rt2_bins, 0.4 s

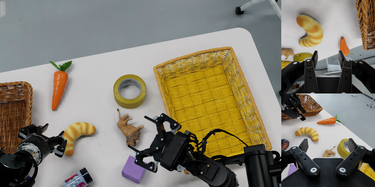R 379 -54 206, 69 60 -39, 71 -65 27, 86. L 466 189 101, 62 -29 -73, 57 81 16, 50. Camera 66 -1 1107, 42 -8 -90, -19 -98 0

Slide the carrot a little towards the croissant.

0 128 128 128 128 128 128 0 198 132 103 131 113 192 111
